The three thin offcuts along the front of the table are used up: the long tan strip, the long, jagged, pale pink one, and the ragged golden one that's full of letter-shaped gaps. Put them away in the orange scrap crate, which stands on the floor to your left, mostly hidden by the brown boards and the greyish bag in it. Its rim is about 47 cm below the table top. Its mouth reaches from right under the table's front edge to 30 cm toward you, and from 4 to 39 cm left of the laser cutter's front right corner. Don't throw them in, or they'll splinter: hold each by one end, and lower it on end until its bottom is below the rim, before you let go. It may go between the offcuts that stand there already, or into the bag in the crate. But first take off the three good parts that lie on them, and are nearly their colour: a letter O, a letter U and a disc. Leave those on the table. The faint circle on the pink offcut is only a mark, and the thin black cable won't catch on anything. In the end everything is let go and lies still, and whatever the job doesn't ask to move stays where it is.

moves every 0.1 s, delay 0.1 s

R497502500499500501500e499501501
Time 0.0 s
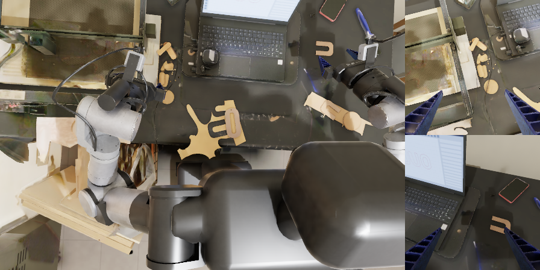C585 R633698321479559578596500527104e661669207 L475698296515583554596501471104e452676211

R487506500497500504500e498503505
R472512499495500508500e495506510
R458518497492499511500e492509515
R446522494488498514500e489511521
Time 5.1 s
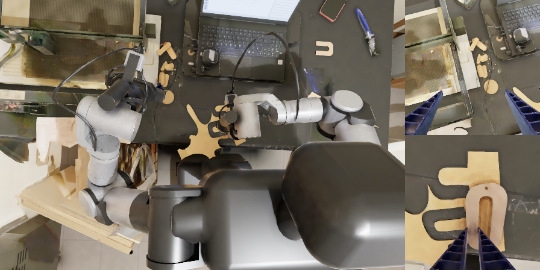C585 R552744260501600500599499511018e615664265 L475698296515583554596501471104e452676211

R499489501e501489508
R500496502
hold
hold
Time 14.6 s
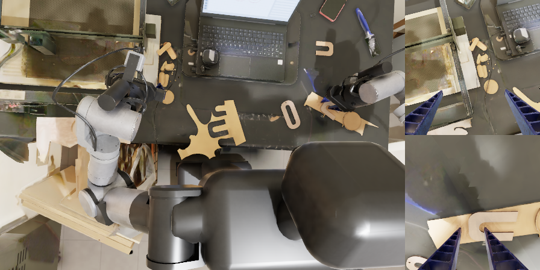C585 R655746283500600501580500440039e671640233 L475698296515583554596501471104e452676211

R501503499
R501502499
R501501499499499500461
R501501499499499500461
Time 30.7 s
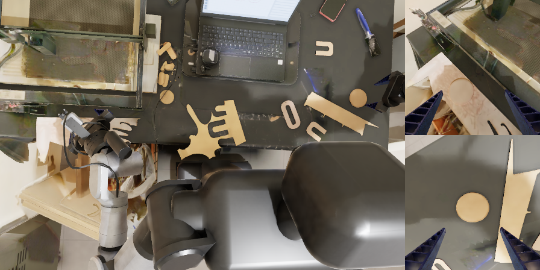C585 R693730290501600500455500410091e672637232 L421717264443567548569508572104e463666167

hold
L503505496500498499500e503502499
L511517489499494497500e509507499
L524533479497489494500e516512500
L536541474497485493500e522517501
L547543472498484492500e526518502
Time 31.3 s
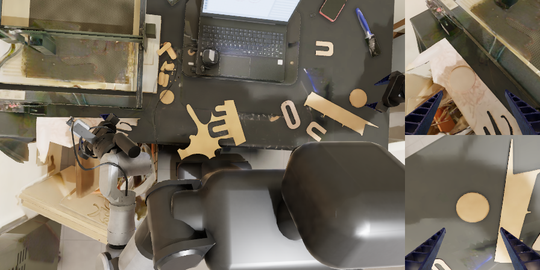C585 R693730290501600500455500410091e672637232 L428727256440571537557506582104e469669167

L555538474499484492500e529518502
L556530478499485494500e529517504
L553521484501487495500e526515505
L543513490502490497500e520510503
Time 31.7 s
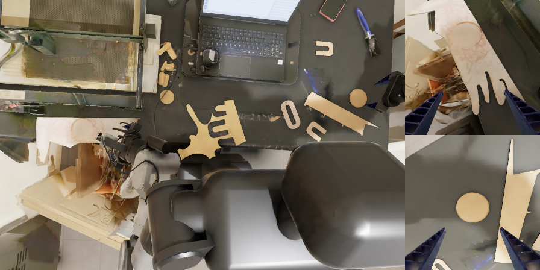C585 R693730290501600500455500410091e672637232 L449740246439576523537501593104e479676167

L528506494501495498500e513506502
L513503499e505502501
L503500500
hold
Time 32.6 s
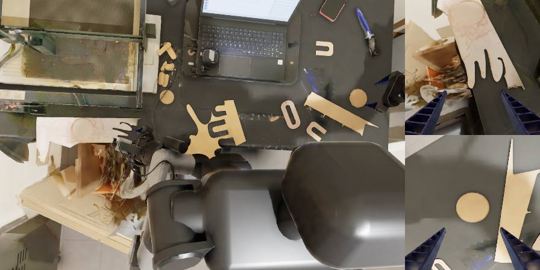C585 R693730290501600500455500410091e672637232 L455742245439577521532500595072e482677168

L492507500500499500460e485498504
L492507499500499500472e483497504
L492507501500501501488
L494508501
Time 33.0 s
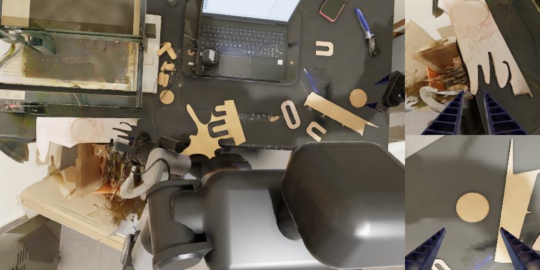C585 R693730290501600500455500410091e672637232 L452745244439577521532500595033e478677169

L493507500
L495506500
L498505500
L500504500e494500504
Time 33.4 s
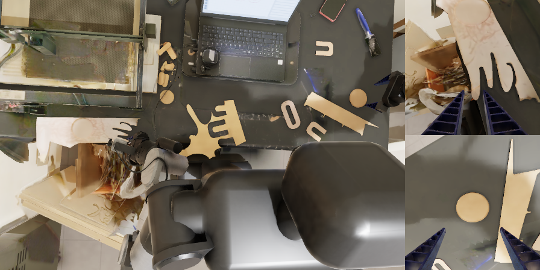C585 R693730290501600500455500410091e672637232 L450748244439576520532500595033e477676169

L500503501e493500504
L500502501
hold
L501502500500500499468
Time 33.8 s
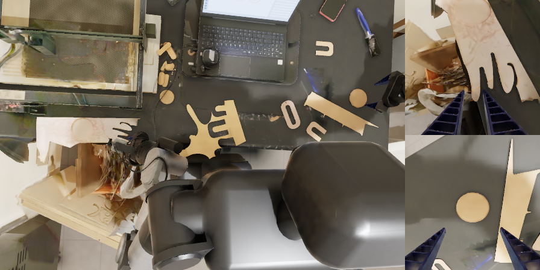C585 R693730290501600500455500410091e672637232 L450748244439576521532500595033e476676170

L501502500500499499468
L500502499499499500482
L500502498499500500488
L500502498499500500488
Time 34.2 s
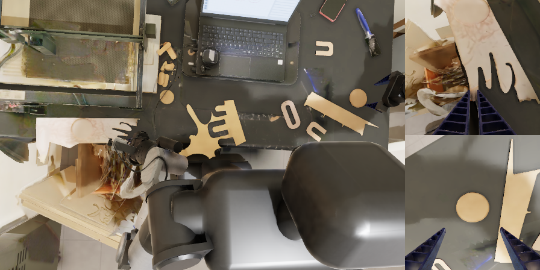C585 R693730290501600500455500410091e672637232 L450748245439576521531499595014e476676170

L501502498499500500488
L501497499
L501491498
L500486501501500503490
L498485500502500505490
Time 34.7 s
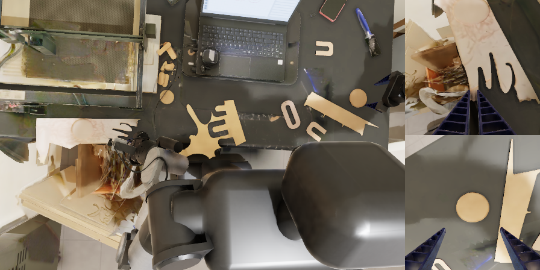C585 R693730290501600500455500410091e672637232 L450745245437575520531500595014e476676170

L501486500502500504490
L501491499
L501490500501500503490
L500487500502500506490
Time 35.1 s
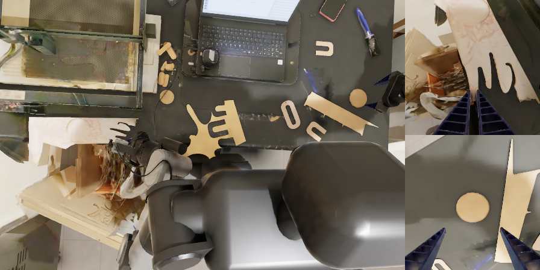C585 R693730290501600500455500410091e672637232 L450740244433571522531500595014e477676169

L501490500502500504490
L501497499
hold
hold
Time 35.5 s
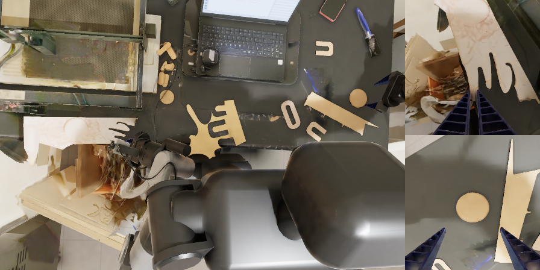C585 R693730290501600500455500410091e672637232 L450738245431569523531500595014e478674167

hold
L496501491498500501490e500496495
L485504468492500501490e499484482
L473505441486499501490e498469469
L466500423483499502490e499457462
L467494419482499502490e501452463
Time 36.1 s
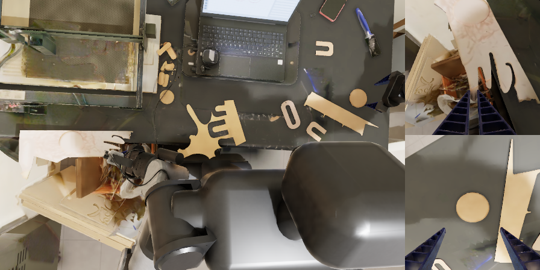C585 R693730290501600500455500410091e672637232 L441739224430571511531515594014e477666159

L472490430485499502490e502456471
L482491455490500502490e502470483
L493495481496501501490e501487493
L499499497
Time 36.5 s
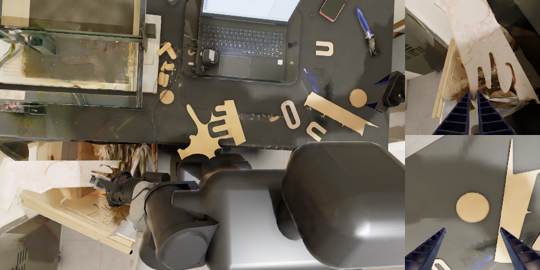C585 R693730290501600500455500410091e672637232 L434737204429570500530530591014e478653150

hold
hold
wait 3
L500503499498501499490e499502502
L504512495493504498490e497506504
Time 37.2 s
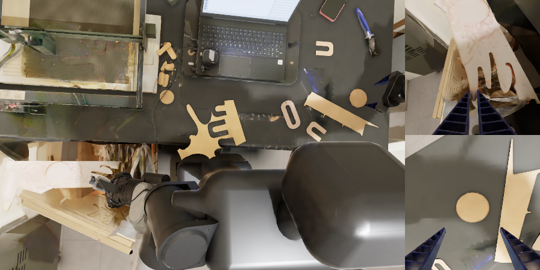C585 R693730290501600500455500410091e672637232 L434737204429570500530531590014e478653150

L510525490486510497490e495511507
L517536485480515495490e494514510
L519542480475519494490e493517512
L520544476471523494490e492519515
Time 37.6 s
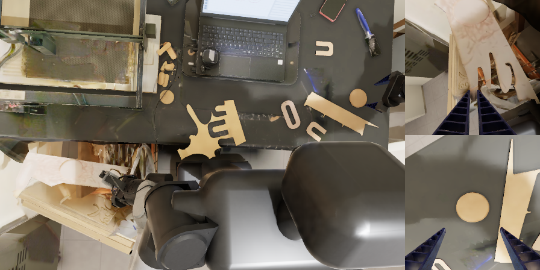C585 R693730290501600500455500410091e672637232 L439750198433574495549550571014e475657153

L518544473468527494490e491520517
L514541472467530495490e490520519
L508535472466532496490e490519520
L501529473466533497490e491518520
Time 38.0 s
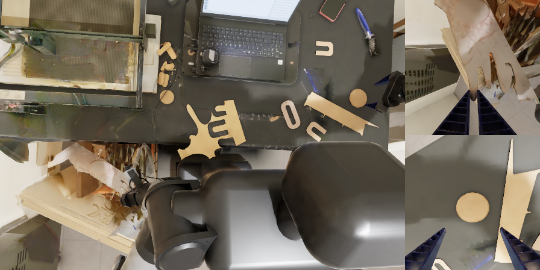C585 R693730290501600500455500410091e672637232 L445766186434574487573567514014e472665160

L494523477468532499490e492517520
L488516482470530501490e493516520
L484511487473527502490e494514519
L482506492478522503490e495511516
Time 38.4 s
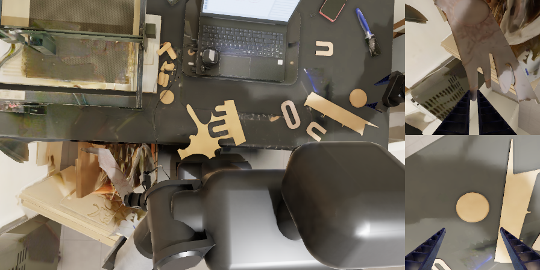C585 R693730290501600500455500410091e672637232 L440773178428568486565560454014e469671167

L485503496484516503490e496508512
L490502499491510502490e498505507
L496501500496504501490e499502503
hold
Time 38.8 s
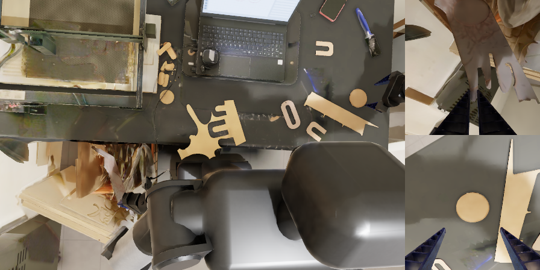C585 R693730290501600500455500410091e672637232 L436774177424563487555553436014e468673171

hold
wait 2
L500505502498503498490e498501503
L497517506492510494490e494504510
L490531511485519490490e490508520
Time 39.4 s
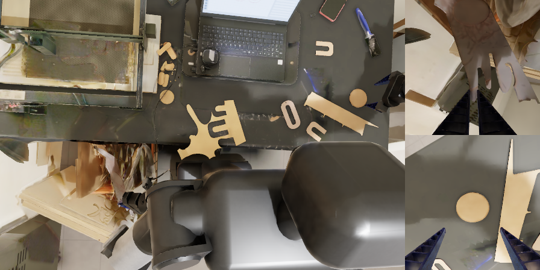C585 R693730290501600500455500410091e672637232 L436778178426566488553547430014e467674174

L480538517480526489490e487511529
L468538521477531490490e485511536
L456532526477532492490e485509539
L446522531478530495490e486506538
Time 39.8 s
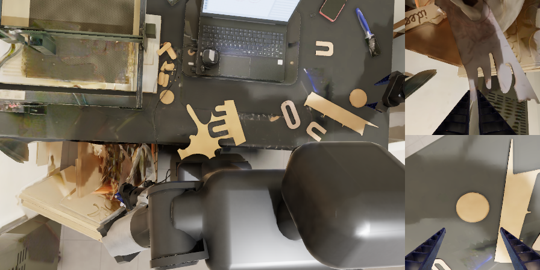C585 R693730290501600500455500410091e672637232 L425793185434575495522513403014e462678186

L443511533482525498490e488503535
L451503531487519500490e491501528
L467499521492512501490e495500517
L485499509497505501490e498500507
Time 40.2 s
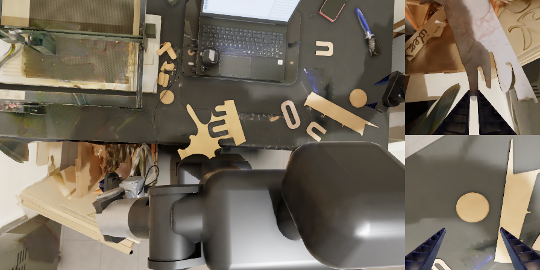C585 R693730290501600500455500410091e672637232 L407796197434576498494492400014e458679197

L495499501
L498499499
hold
hold
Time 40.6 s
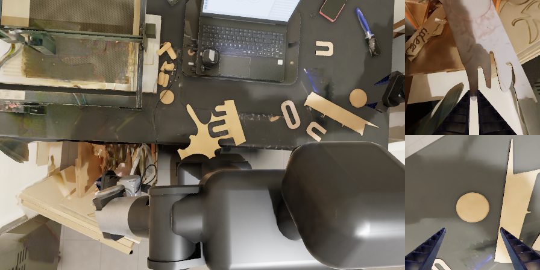C585 R693730290501600500455500410091e672637232 L406796197434575499492492401014e458679198

L499500499500499500535
L499500499500499500535
L500500501500500500527
L501500501500500500508
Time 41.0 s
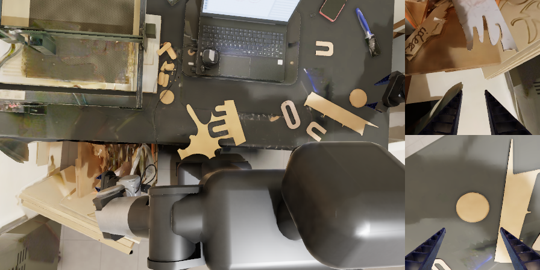C585 R693730290501600500455500410091e672637232 L406796197434575498493492401046e458679198

hold
hold
hold
hold
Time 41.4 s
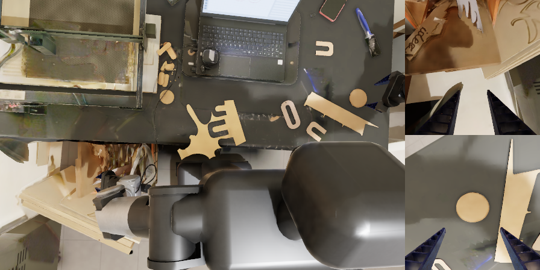C585 R693730290501600500455500410091e672637232 L406796197434575498493491401047e457679198

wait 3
L500501501501500499500e498499500
L503504501501499495500e494495500
L508507501501498490500e488490500
L513508501501497486500e483485499
L518507502502497482500e479481500
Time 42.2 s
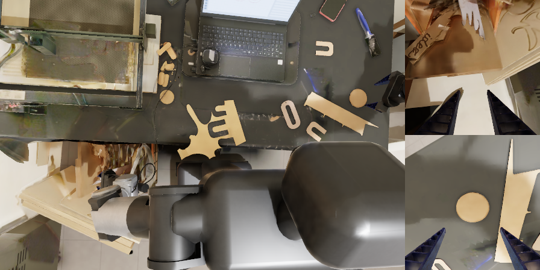C585 R693730290501600500455500411091e672637232 L409798198444583498495494400047e453675199

L525504505503496479500e476476501
L532499506503496477500e475472501
L541493509503496474500e475469502
L546485512504495473500e475466503
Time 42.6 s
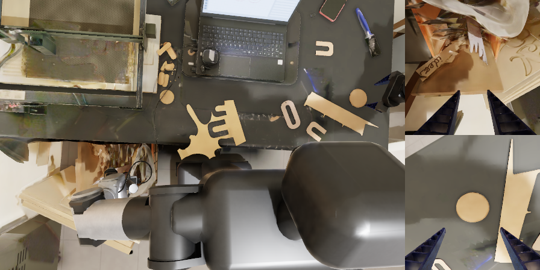C585 R693730290501600500455500411091e672637232 L421798202474597499500499400047e443664199

L551476515504496473500e477464504
L555469514504496473500e480463505
L556462515504496473500e483464506
L555458514503497475500e486465506
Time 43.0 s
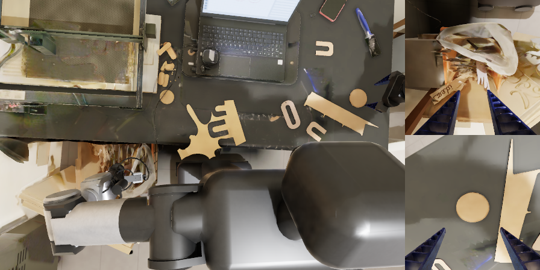C585 R693730290501600500455500411091e672637232 L443786209513599505507504400047e435650202

L551456513503497478500e489467507
L546458513502497480500e492471507
L537463510502498483500e494477507
L527471506501499488500e496483505
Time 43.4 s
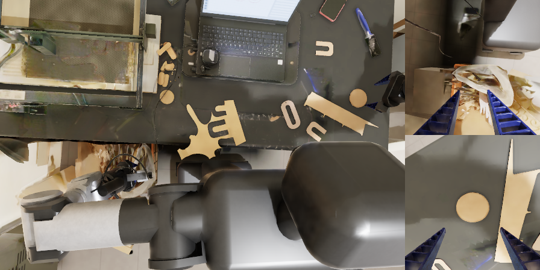C585 R693730290501600500455500411091e672637232 L461769215541591510512506401047e431638204

L516483502500499493500e498489502
L507493499e499496500
L502498498
hold
